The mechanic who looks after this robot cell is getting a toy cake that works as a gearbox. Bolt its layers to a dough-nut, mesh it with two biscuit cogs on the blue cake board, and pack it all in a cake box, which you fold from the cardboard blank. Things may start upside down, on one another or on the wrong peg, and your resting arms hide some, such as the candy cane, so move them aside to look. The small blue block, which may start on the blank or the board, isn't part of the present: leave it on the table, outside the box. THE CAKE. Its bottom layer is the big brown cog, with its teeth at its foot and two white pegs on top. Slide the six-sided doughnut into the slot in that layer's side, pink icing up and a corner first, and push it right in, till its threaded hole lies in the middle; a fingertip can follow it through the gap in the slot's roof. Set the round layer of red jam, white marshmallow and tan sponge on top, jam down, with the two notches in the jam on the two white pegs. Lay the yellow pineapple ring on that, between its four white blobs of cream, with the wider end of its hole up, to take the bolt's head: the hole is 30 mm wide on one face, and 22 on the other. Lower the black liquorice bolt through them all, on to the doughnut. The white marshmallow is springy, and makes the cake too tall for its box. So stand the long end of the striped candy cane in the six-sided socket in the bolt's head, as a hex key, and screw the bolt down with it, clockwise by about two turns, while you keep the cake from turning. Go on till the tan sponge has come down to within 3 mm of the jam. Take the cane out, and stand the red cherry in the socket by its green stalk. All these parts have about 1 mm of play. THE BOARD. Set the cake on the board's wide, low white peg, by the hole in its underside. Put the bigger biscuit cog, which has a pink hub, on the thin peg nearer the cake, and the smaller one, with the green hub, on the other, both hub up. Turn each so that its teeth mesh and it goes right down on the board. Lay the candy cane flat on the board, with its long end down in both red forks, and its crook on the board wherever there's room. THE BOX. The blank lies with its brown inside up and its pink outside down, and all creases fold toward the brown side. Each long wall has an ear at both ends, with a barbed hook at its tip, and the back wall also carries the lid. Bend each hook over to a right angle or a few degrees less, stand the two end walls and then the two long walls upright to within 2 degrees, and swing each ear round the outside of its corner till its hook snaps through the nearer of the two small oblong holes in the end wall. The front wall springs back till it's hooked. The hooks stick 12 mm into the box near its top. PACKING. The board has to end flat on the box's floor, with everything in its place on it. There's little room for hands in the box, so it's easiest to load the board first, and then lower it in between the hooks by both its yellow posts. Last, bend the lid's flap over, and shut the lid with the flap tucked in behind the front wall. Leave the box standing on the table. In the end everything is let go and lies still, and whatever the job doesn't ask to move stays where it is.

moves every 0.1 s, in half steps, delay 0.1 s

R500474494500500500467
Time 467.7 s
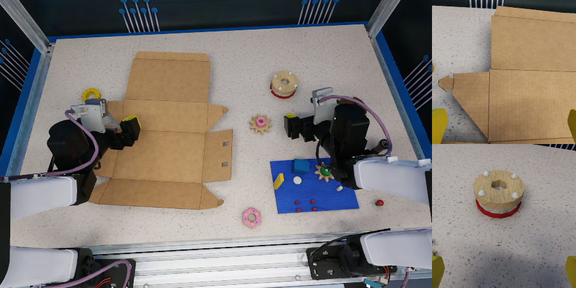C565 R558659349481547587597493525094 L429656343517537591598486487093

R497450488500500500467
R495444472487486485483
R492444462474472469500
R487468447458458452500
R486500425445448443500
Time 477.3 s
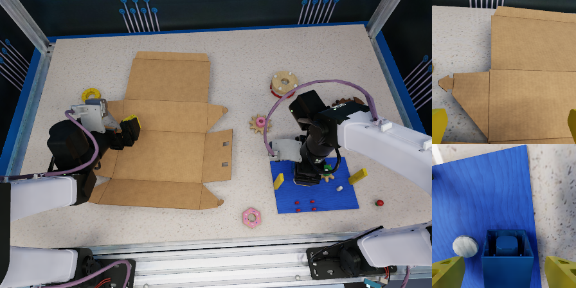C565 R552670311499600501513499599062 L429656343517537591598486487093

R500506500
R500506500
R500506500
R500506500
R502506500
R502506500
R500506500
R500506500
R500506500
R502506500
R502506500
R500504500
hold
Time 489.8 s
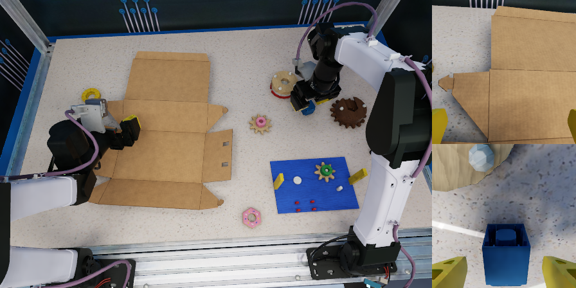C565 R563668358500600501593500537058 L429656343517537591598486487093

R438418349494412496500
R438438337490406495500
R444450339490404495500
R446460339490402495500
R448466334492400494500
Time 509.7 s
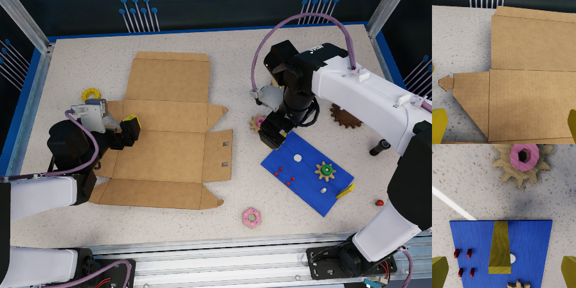C565 R538652330499600502569499573090 L429656343517537591598486487093

R572414504492546498500
R607446517490572499500
R623466526488586499500
R624480534490594501500
R618492542490596501500
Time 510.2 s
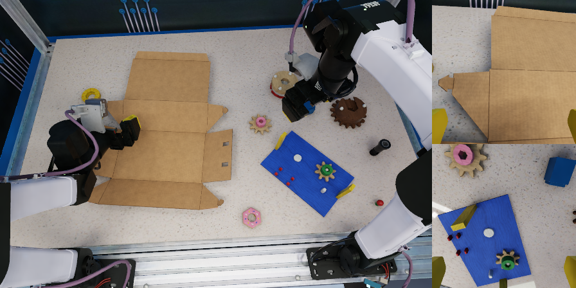C565 R554636337499600505589499545092 L429656343517537591598486487093

R614510546488596501500
R613518548488598503500
R615524548488598503500
R615526548490600503500
R604538545492598504500
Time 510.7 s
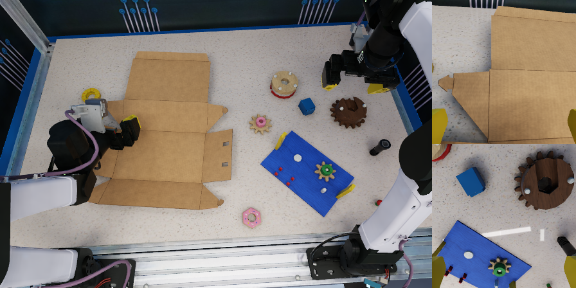C565 R576635348500600504600500490092 L429656343517537591598486487093

R594550537490596505500
R563582525490568505500
R541608518492540502500
R517610511496520502500
R509600514498510502500
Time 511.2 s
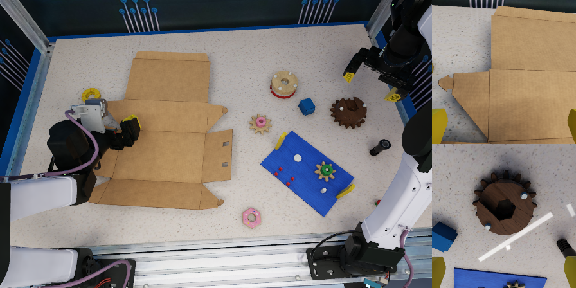C565 R594646355500600499582499443092 L429656343517537591598486487093

R509574520504506502500
R509560520504504500500
R507558512
R506556508
R506548504
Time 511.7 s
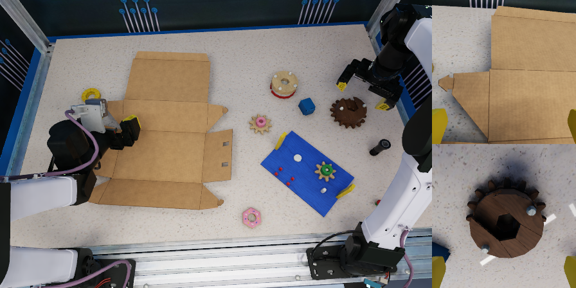C565 R594656356501600501581500441092 L429656343517537591598486487093

R506538504
R504532502
R504532500496504502500
R504532498494504504500
R504532496494504504500
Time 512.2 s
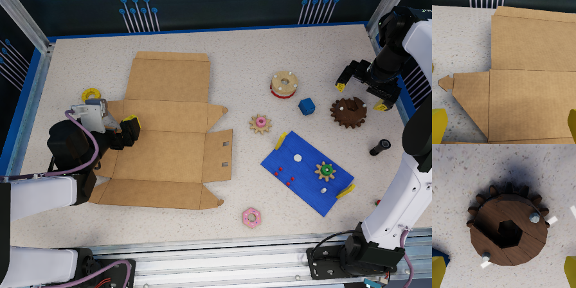C565 R594657357501600502581501441092 L429656343517537591598486487093

R504532496494504502500
R504532496494504502500
R506542494492506502500
R506550494490506505500
R506550494490506505500
R506544494492506504500
R506528494496504502500
R504512496
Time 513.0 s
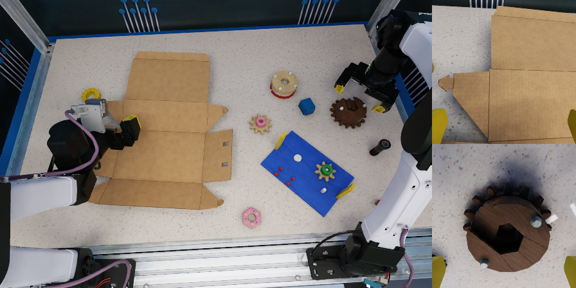C565 R594660357501600501581500441092 L429656343517537591598486487093

R504512498
R504512498
R504510498
R504510498
R504510498
R504510498
R504510498
R504510498
R502510498
R502510498
R500510498
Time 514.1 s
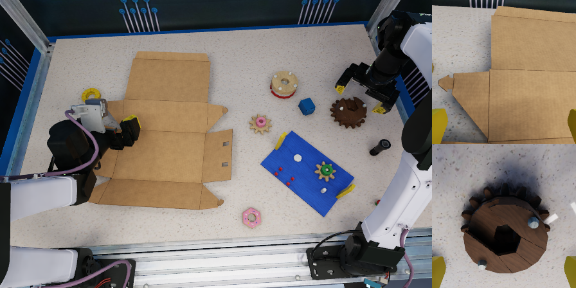C565 R595660357500600500580500440092 L429656343517537591598486487093

R498510500
R498510500
R498516498
R498520496
R498524496
R498530494
R498530494
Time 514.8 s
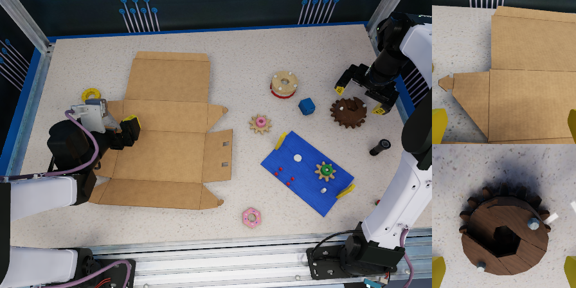C565 R595661356500600500580500439092 L429656343517537591598486487093

R498530496
R500522498
R500516500
R500512500
R498512500
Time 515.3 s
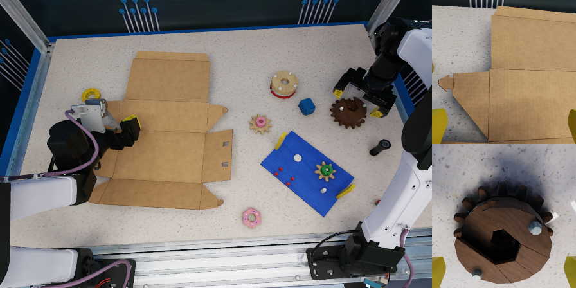C565 R595664356500600499580500439092 L429656343517537591598486487093

R498512498
R498510498
R498510498
R498510498
R498508498
R500508498
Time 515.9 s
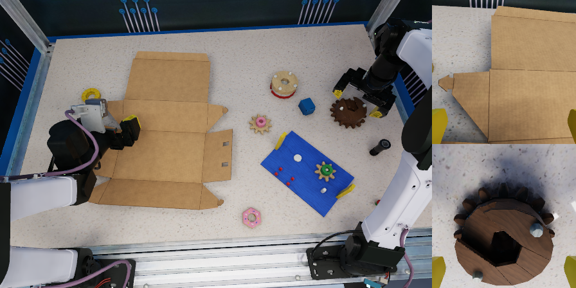C565 R595664356500600500580500439092 L429656343517537591598486487093

R500508498
R500506498
R500506498
R500506498
R500518498
R500526498
R500530498
R500524500
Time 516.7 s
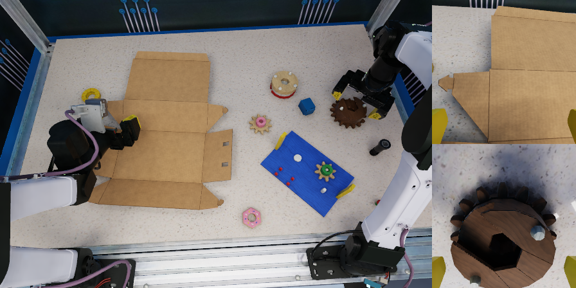C565 R595666355500600500580500439092 L429656343517537591598486487093

R500522502
R500522502
R500526502
R500528500
R500526500
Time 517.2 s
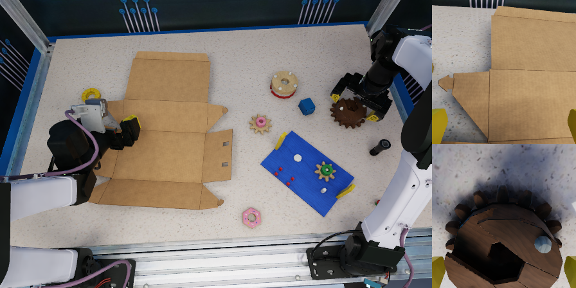C565 R595669356500600500580500439092 L429656343517537591598486487093

R500518500
R500512502
R500510500
R498510498
R498510498
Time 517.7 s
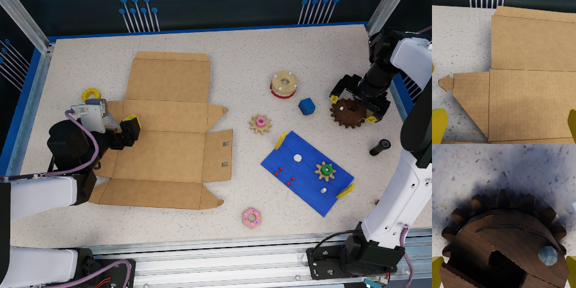C565 R595671356500600500580500439092 L429656343517537591598486487093

R500510496
R500510498
R498510498
R500508498
R498508498
R498508498
R500508498
R500510498
R498508498
R500508498
R498508498
R498508498
R500508498
R500508498
R500508498
R498508498
R498508498
R500508498
R500508498
R500506498
R500506498500500500494
R500506498500500500494
R498506498500500500488
R500504498500500500488
R500504498500500500488
R500504498500500500488
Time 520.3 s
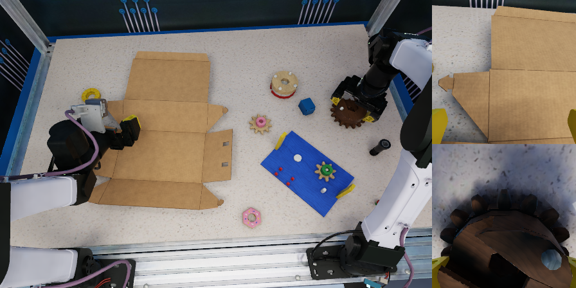C565 R595671356500600500579500439080 L429656343517537591598486487093

R500504498500500500494
R500504498500500500494
R500504498500500500494
R500504498500500500504
R500504498
R500504498
R500504496
R500504496
R500504496
R498504496
R494476490
R487450485
R475442477500472500500
R464434466500444500500
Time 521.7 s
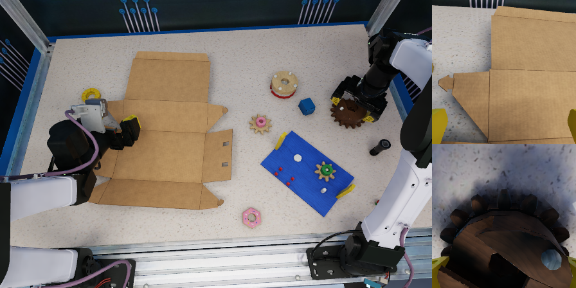C565 R595671355500600500580500440080 L429656343517537591598486487093

R450430454500416500500
R437428451502400500500
R427434450502390500500
R427440448502388500500
R431446445502388500500
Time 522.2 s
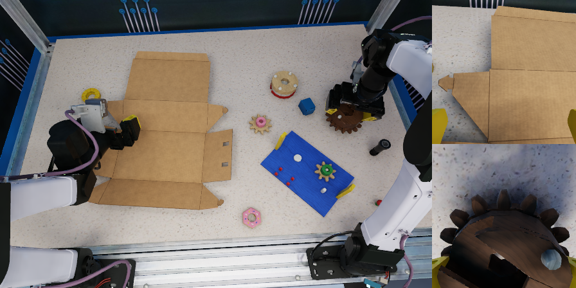C565 R588666349500600498597500475080 L429656343517537591598486487093

R433448445502388500500
R435450445504386500500
R435454445504386502500
R435458445504386502500
R435462447504386502500
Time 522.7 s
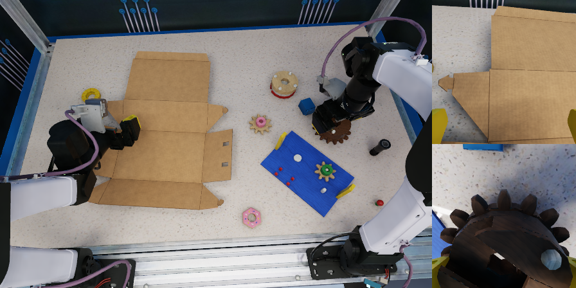C565 R576663339500600497592501538080 L429656343517537591598486487093

R433466447504386502500
R435470449506386502500
R435474451506388504500
R438476453506388504500
R440478461508388504500
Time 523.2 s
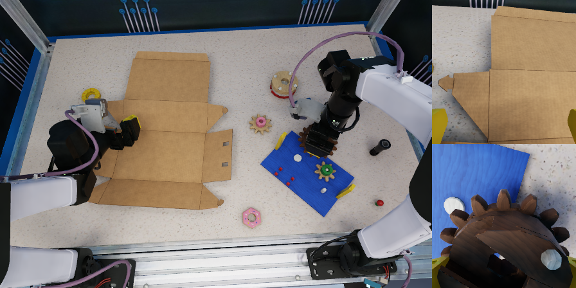C565 R563662327500600495544504590080 L429656343517537591598486487093

R444480467508388506500
R453482472510408505500
R459484478510430505500
R469488486508454504500
R476490495508472504500
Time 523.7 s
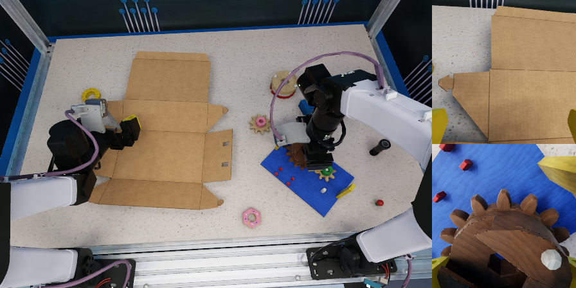C565 R555664319501600495491505599080 L429656343517537591598486487093

R482494501508482504500
R486498501508488504500
R488492501508488504500
R488488503506490504500
R486482505506490504500
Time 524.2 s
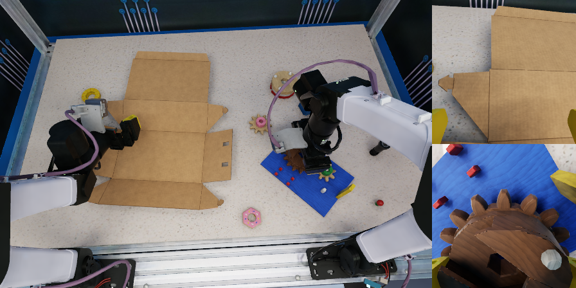C565 R554666319501600496486505599080 L429656343517537591598486487093

R486480503506490504500
R488480501506492504500
R488480501506492502500
R488480501506492502500
R488480501504492502500
R488480499504492502500
R488480499504492502500
R488480501504492502500
R488480501504492502500
R488480501504492502500
R488480501504492502500
R488480501504492502500
R490480501504492502500
